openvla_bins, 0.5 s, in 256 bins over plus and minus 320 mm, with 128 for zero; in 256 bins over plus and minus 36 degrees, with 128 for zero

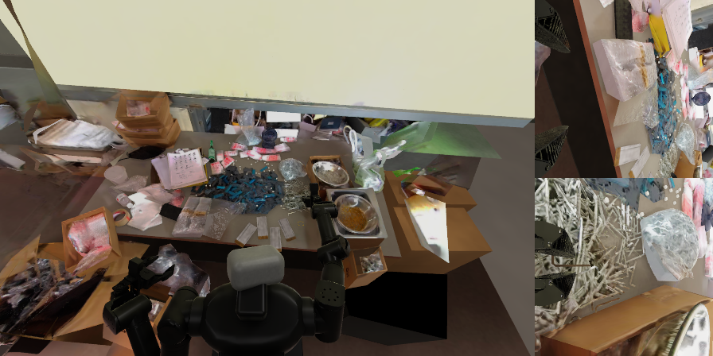R 261 131 1495, -9 -13 99, 99 -7 8, 19. L -488 401 1079, 31 -22 92, 92 32 -24, 92. Camera 1261, 2 -64 -77

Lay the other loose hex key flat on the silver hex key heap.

129 106 100 127 128 127 199 128 128 128 128 128 128 255
